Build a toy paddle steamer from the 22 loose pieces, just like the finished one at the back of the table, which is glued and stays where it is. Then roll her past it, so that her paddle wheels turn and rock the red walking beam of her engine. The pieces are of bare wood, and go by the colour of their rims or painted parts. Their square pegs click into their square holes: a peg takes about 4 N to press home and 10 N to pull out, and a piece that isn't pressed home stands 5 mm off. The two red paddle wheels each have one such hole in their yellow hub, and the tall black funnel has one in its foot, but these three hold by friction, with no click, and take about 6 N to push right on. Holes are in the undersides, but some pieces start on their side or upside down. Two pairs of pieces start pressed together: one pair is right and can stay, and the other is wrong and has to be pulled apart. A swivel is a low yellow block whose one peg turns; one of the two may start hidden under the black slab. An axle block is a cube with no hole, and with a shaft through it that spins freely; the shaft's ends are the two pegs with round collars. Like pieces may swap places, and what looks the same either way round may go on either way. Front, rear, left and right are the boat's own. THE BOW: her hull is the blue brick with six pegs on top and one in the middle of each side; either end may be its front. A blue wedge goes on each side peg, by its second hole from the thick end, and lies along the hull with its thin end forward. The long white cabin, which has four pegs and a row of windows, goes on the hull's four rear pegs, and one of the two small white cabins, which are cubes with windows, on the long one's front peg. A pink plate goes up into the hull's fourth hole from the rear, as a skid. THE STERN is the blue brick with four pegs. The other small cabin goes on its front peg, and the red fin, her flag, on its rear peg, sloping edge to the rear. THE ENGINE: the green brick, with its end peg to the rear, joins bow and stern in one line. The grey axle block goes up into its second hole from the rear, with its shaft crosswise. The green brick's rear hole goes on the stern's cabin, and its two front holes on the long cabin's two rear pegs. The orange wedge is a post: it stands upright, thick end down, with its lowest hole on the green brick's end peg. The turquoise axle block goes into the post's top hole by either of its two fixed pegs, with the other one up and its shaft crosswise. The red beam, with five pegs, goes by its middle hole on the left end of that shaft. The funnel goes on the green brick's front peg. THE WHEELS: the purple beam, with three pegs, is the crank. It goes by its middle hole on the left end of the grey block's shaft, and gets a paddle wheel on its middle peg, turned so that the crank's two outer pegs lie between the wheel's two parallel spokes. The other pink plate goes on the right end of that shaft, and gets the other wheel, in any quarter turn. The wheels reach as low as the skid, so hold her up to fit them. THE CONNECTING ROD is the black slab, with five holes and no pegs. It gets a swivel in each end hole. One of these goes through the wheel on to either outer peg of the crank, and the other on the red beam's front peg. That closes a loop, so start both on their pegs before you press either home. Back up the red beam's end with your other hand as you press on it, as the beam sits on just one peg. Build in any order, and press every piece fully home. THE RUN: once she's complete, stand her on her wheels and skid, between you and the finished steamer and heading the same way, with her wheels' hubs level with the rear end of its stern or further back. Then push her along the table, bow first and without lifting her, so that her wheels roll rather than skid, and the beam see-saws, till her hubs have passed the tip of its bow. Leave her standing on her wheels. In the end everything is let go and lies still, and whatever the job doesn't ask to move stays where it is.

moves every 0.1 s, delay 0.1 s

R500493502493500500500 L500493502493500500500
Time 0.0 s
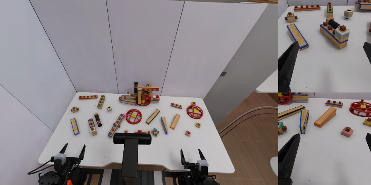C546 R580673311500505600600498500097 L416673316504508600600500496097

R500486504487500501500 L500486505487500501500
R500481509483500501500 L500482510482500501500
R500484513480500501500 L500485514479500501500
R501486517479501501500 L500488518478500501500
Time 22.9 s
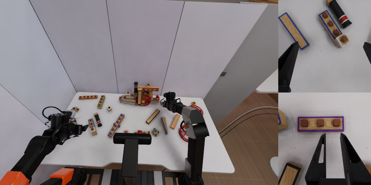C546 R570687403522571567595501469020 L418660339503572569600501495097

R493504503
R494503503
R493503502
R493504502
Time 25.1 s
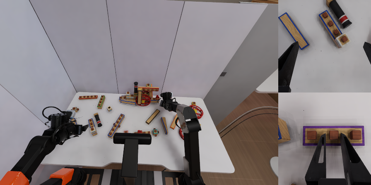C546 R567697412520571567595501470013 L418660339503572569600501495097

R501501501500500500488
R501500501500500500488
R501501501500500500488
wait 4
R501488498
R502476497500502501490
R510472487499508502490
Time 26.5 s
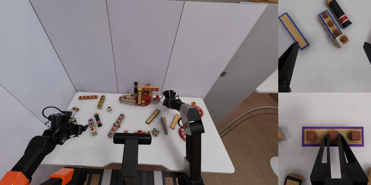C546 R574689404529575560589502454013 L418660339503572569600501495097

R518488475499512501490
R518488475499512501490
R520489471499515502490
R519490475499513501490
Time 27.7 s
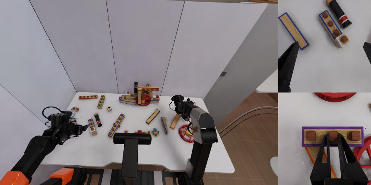C546 R596685376551579533553501415013 L418660339503572569600501495097

R520495473500513499490
R519496473500513499490
R521496470501515498490
R519496473500513498490
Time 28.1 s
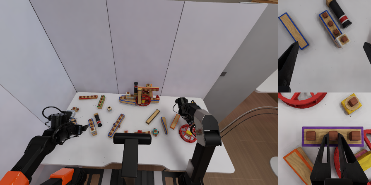C546 R605685364558579520532500405013 L418660339503572569600501495097

R519496473500512498490
R521497470501514498490
R520498471500513498490
R520498472500513498490
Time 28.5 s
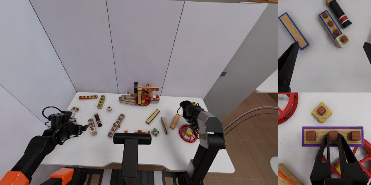C546 R612686353562578509515499401013 L418660339503572569600501495097

R521499470501514497490
R520500471501513497490
R520501472501513497490
R522501471501514496490
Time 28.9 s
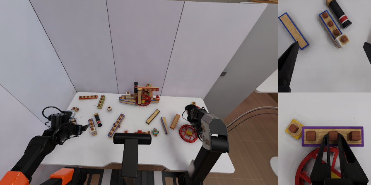C546 R620687343565576497496499400013 L418660339503572569600501495097

R521501472501513496490
R518503474501512496490
R516504477501511496490
R514505479500509497490
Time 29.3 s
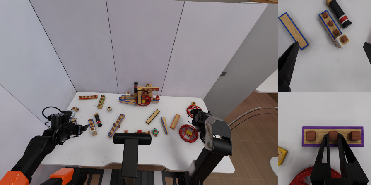C546 R627689334567573487481499402013 L418660339503572569600501495097

R510503487501506498490
R506505492501504498490
R504507495501503498490
R503509495
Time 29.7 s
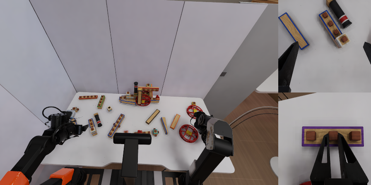C546 R630692329567572482473501404013 L418660339503572569600501495097

R503508496
R502506496500501499490
R501506497
R501506499
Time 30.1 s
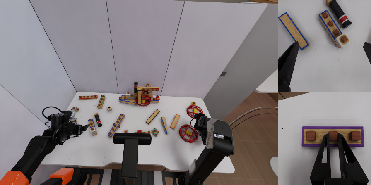C546 R631694328567572481472501404013 L418660339503572569600501495097

R501507499
R501504499
hold
hold
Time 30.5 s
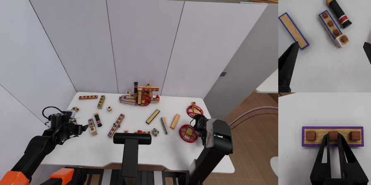C546 R631697327567572481471501404013 L418660339503572569600501495097

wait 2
R500499500500500500514
R500499501500500500508
R500500500500500500506
hold
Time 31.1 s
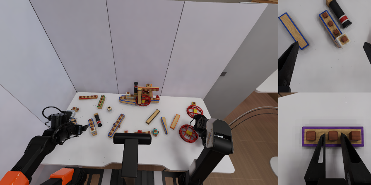C546 R631697327567571481471501404021 L418660339503572569600501495097

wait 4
R492491503
R484483506
R482482517498494505500
R485483525497489509500
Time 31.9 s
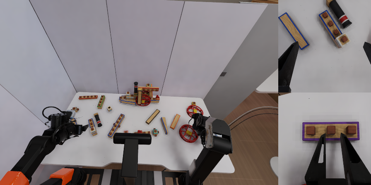C546 R627692329566572480473498404021 L418660339503572569600501495097

R492489528497486511531
R496495527497485512531
R498499526497485511519
R500500525497485510500
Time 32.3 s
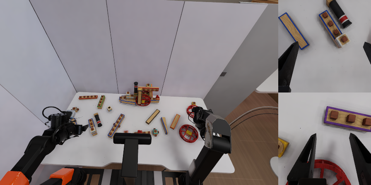C546 R624689339558581489492492401049 L418660339503572569600501495097

R500500525497485510500
R500500525498485510500
R500500525499484509500
R500500524499483508500
